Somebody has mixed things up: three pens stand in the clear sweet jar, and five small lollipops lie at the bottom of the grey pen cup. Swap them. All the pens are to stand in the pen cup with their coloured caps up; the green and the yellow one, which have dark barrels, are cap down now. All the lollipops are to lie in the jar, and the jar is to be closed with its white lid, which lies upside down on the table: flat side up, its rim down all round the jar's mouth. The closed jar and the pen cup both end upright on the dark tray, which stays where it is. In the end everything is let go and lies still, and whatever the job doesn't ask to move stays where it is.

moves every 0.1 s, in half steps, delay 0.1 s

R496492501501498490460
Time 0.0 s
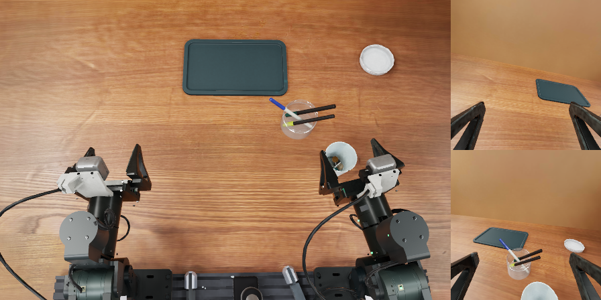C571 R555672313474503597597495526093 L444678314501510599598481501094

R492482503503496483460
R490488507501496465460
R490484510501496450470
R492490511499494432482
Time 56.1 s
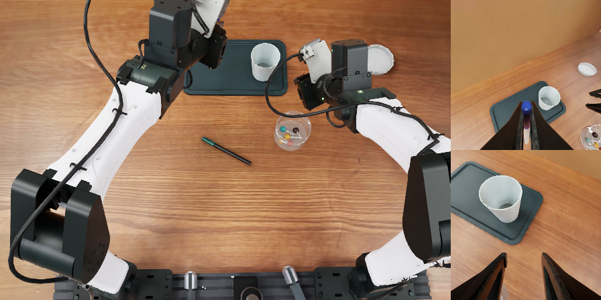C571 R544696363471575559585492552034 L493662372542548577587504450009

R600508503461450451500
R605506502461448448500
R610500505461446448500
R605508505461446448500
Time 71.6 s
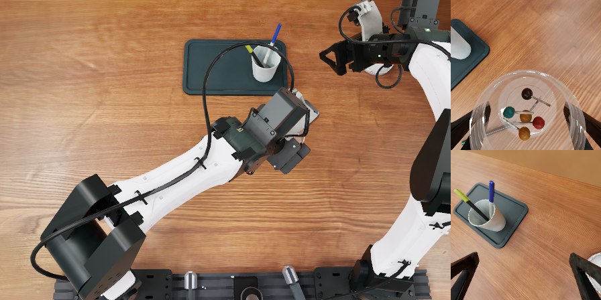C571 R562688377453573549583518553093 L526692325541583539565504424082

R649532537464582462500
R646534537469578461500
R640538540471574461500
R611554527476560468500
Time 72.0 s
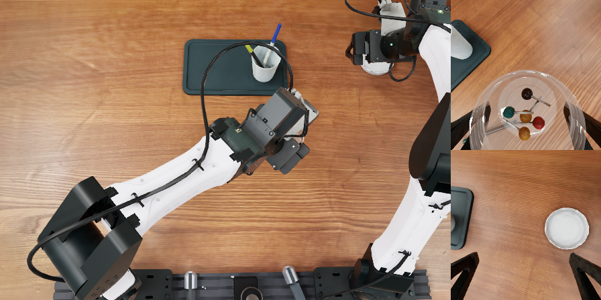C571 R582696380483590541598511516093 L526691325541582539565504424082

R584566515479546476500
R554552519490530482500
R539530535503518486500
R529502537510512487500
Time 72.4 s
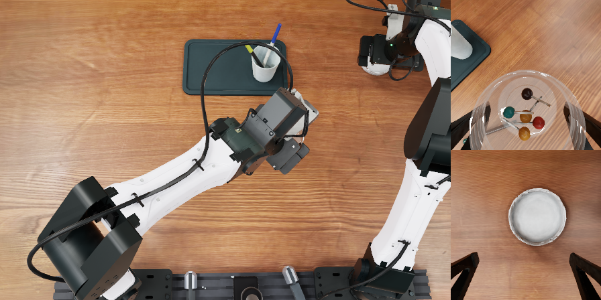C571 R591709381498596529600504496093 L526691325541582539565504424082

R522484532513508490500
R519478527510508490500
R516480524508506491500
R516480521507506493500
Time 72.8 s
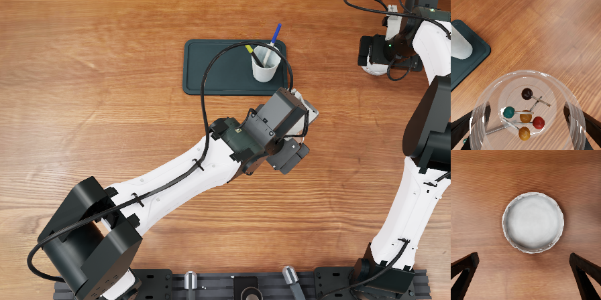C571 R593710383500595531600502494093 L526691325541582539565504424082

R516480521507506493500
R511486517506506494500
R509496508501504496500
R504502504
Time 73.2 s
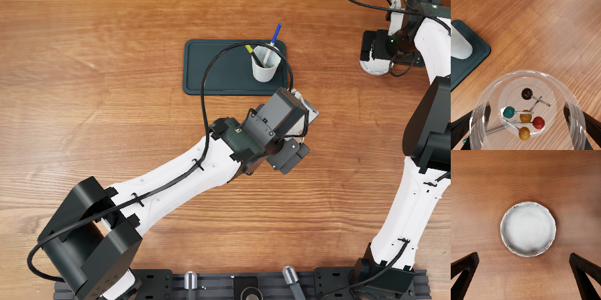C571 R594708385503594534600500492093 L526691325541582539565504424082

hold
hold
hold
hold
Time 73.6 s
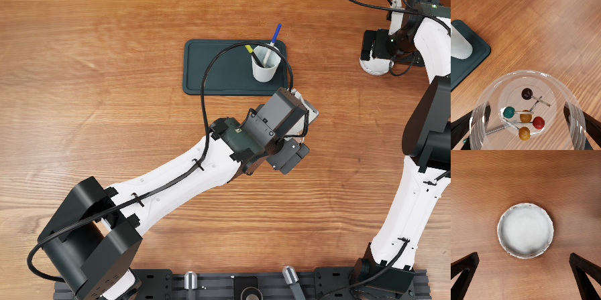C571 R595708386504594533600499491093 L526691325541582540565504424082

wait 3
R497506503501498501500 L499498535503496494490
R496512507501496501500 L496496572504492490490
R497526511 L475508602503486491490
R499538516501494501500 L459520616501482496490
R500546517501494501500 L440532629500478497490
R502546518 L431532645500474497490
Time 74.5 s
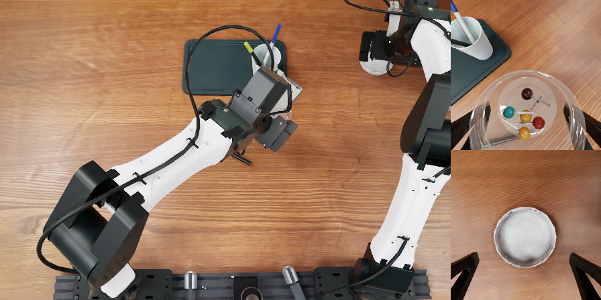C571 R595712387504594534600499491093 L519693339537581544574503432082

R500538517 L418540649499472501490
R497530517 L408548645496470504490
R499518513 L407548644496466504490
R499510510503498500500 L401548647496462504490
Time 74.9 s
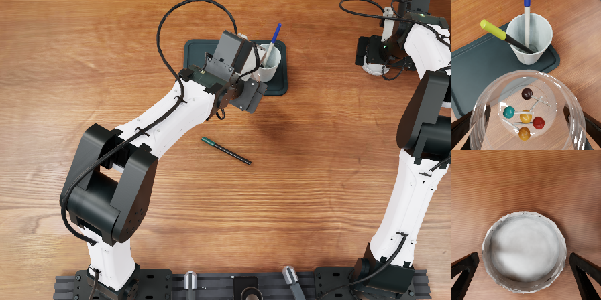C571 R596720389504594533600499492093 L503700361527583549585503448082

R497504509 L414548637497464503490
R497500506 L422552625499468501490
R496500504 L460540601504478499490
R496500504 L491526584511486497490
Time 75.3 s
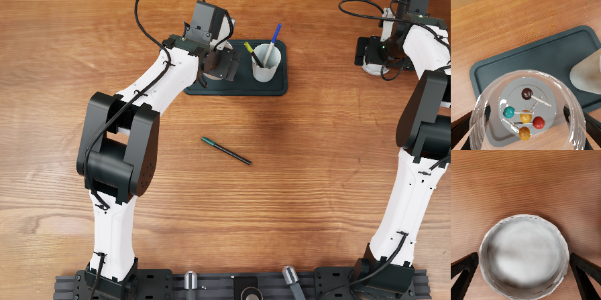C571 R596721390504594534600498492093 L489707382517584551593503464082

R496500504 L499536538504492499490
R496500504 L496552504496496501490
R496500501 L494550492493498504490
L493550490493500504490
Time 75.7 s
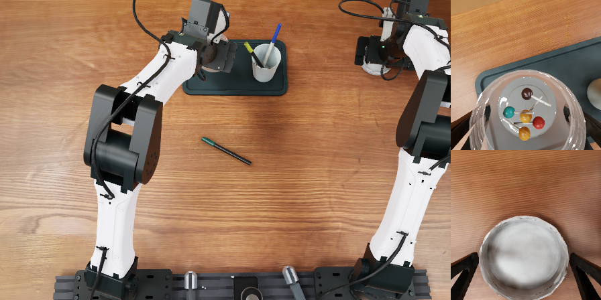C571 R596720390504594534600498492093 L488711387515583553595503468082

L496542496
L497536500
L497532503
L497532503
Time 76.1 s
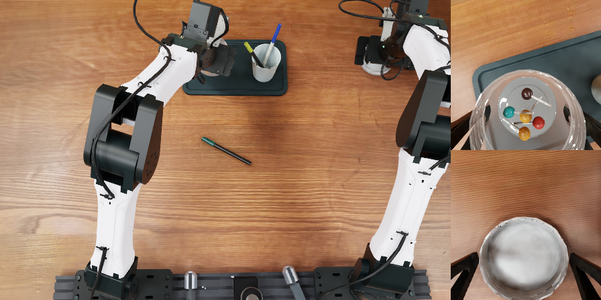C571 R596720391504594535600498492093 L487712386515584552595503468082

L497532503
L497532503
L497528500
L497516500
L497504503
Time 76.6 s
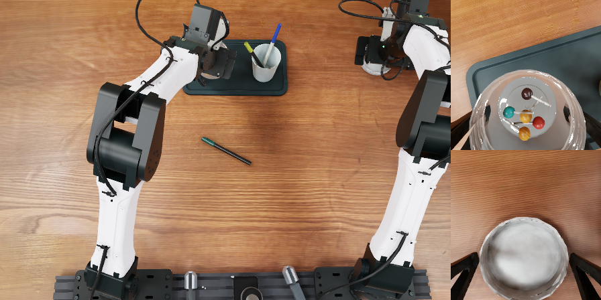C571 R596720391504594535600498492093 L487716386514585551595504468082

hold
hold
hold
R500502500500500500460 L500500500500502500514
R500502500500500500460 L500500500500502500513
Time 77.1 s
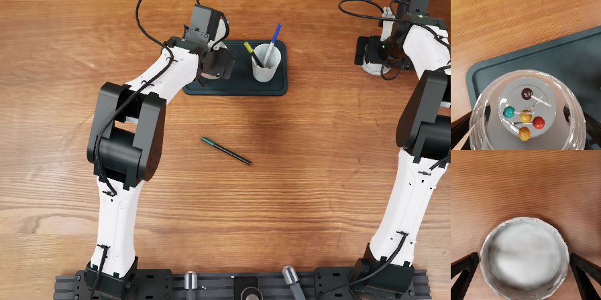C571 R596720391504594535600499492089 L487716386514585551595504468082

R499502499499502501460 L501500499500502500511
R500502497499502501460
R501502499499502501460
hold
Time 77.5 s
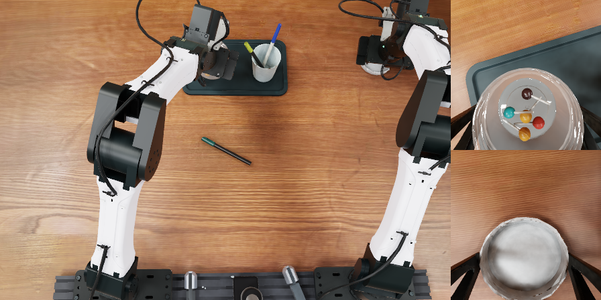C571 R596720391504594535600499492084 L487716386514585551594504467093

L498474490
L497448480
L497424466
L500396463506500497500
L504362459510500496500
L508352449508500494500
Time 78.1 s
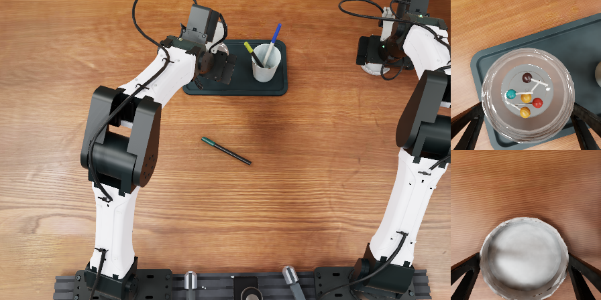C571 R596720391504594535600499492084 L485711380513587547594504467093

L516350449506490489460
L521352453504482484460
L515392450491462480462
L508420449484446479480
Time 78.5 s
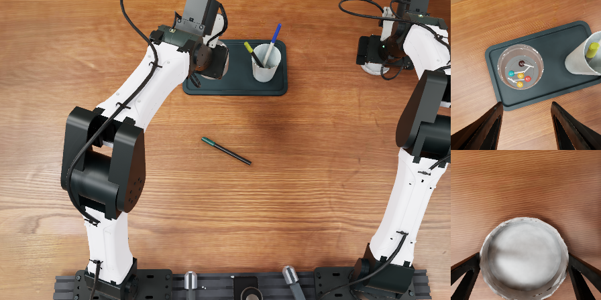C571 R596720391504594535600499492084 L486695370513589544595501470049

L508468443469434475490
L511504438459426474500
L501506445459418471500
L492510448457412472500
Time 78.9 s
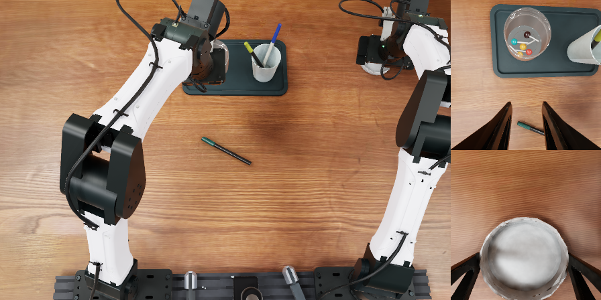C571 R596720391504594535600499492084 L485694358508596528600492500035

L487522434452408475500
L484532425446408478500
L487516425450408476500
L494500424453410474500
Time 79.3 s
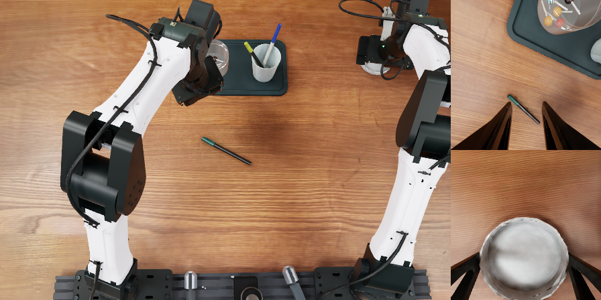C571 R596720391504594535600499492084 L483698347510599507590488543035

L506502436460416472500
L515502450467422471500
L514510457476436479500
L511516466480448486500
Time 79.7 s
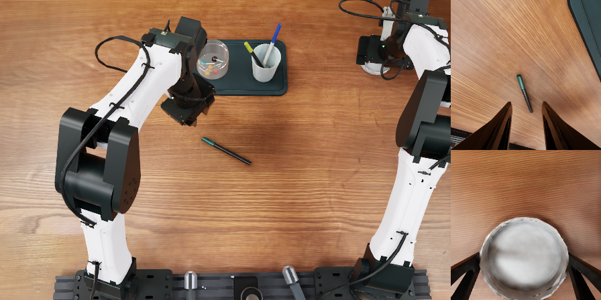C571 R596720391504594535600499492084 L483704337520597489566495575035

L511524472484466493500
L513530479487480496500
L510518487491488497500
L507508490493492499500
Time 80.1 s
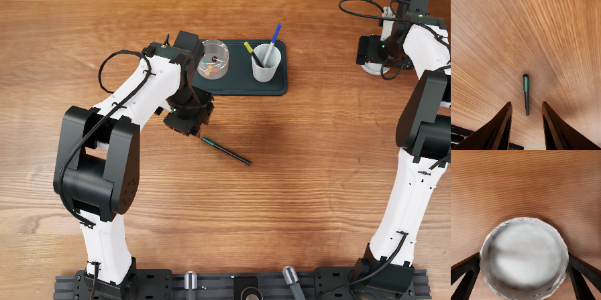C571 R596720391504594535600499492084 L484709334524596486554499584035

L506502491494494497500
L506500494496494499500
L506500494496494499500
L506500494496494499500
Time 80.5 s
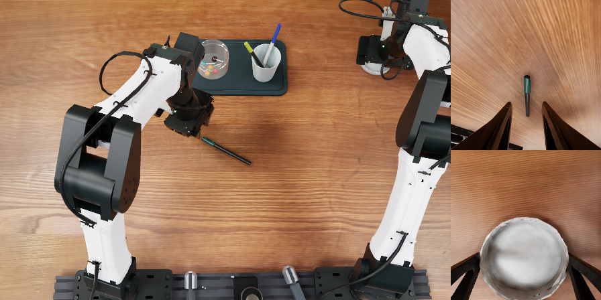C571 R596720391504594535600499492084 L485710333524596485552500585035

L506500494
L503500494
L503500494
L501500496
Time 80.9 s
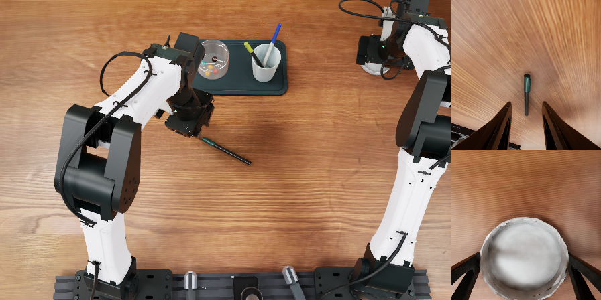C571 R596720391504594535600499492084 L485710333525596485550501587035

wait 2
L504510499
L504518499501500501500
L508536497501500504500
L511548497
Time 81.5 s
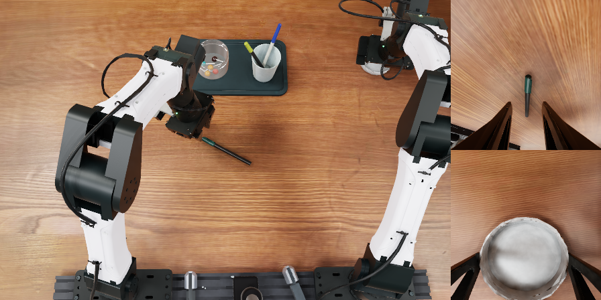C571 R596720391504594535600499492084 L486712333525596485550501587035

L510552496500502506500
L506550494500504506500
L506536497500504503500
L508522497501502499500
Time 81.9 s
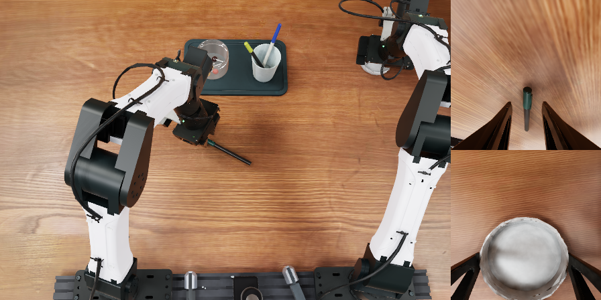C571 R596720391504594535600499492084 L488720331525596484551502586035

L506510500
L504504501
L503500503
L503500503
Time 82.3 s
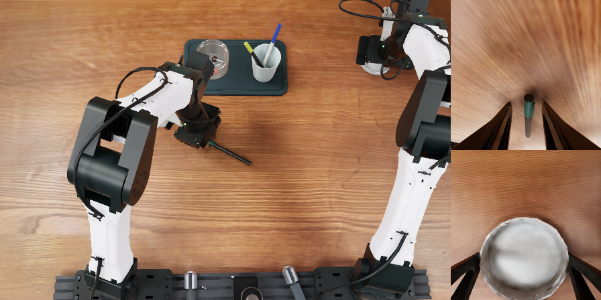C571 R596720391504594535600499492084 L489722331525595484551501586034

L501500504
L501500504
L503500503
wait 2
L501500501501502501466
L501500501501502501466
L499498499499500501489
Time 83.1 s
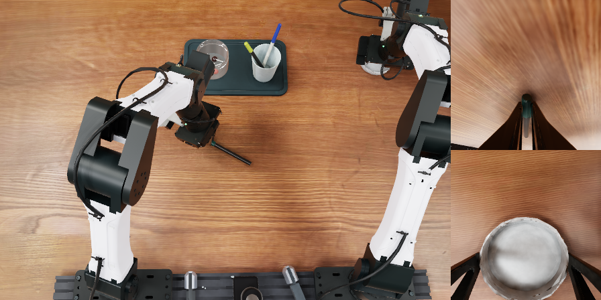C571 R596720391504594535600499492084 L489722331525595485552500586011

L497500500499500501491
L496498501500500503491
L496498501501500501491
L496462516506500500491
L497426525511500497491
L496404533517504500491
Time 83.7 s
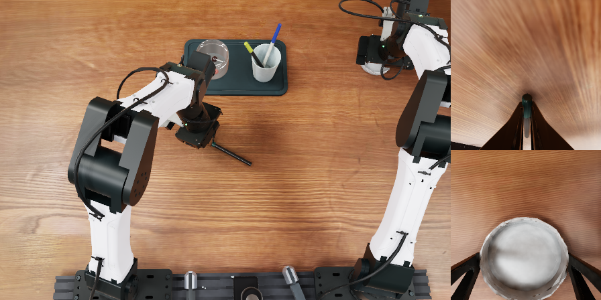C571 R596720391504594535600499492084 L489721330525595483552502585010

L495390540525508503491
L492380543537518505491
L492380545545526508491
L493396547555540512491
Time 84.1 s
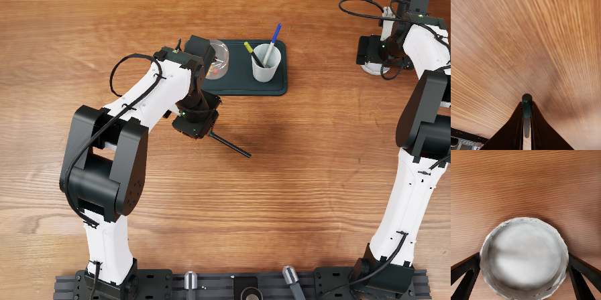C571 R596720391504594535600499492084 L488709333522597489555497584010

L493412550564552518491
L491414552569558521491
L485414550570562526491
L482412547571562530491
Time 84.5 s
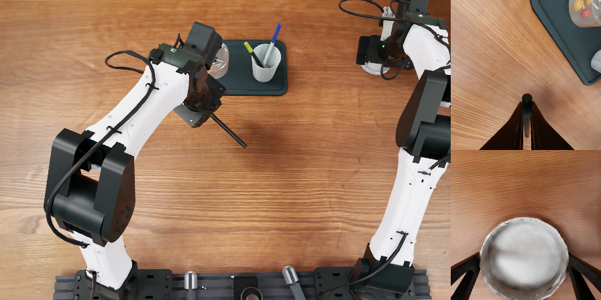C571 R596720391504594535600499492084 L488696342517597518575476561010

L483408548572564532491
L468408550571560533491
L454408556570556535491
L462410550568558533491
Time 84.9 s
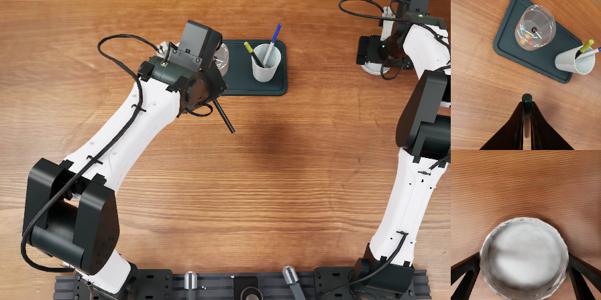C571 R596720391504594535600499492084 L487686350516588545590468529010

L471410544567562532491
L482410538567564535491
L488410535568566536491
L496428535564564535491
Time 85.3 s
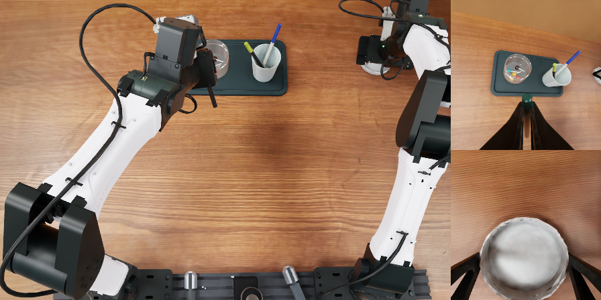C571 R596720391504594535600499492084 L484675360522569569597477492010

L503446537555562535491
L516450535547554529491
L527448538541544521491
L547474521526536514491
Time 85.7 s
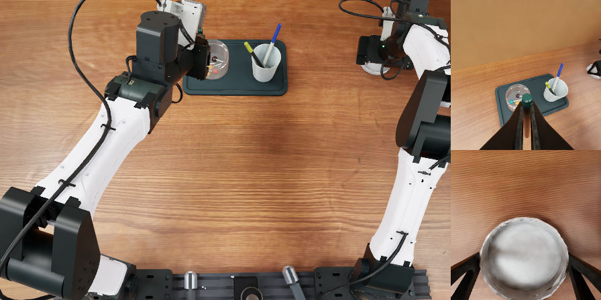C571 R596720391504594535600499492084 L484667368534551579593496462010

L558486507516528510491
L544478501511518506491
L534466503513514501491
L514460508513508498491
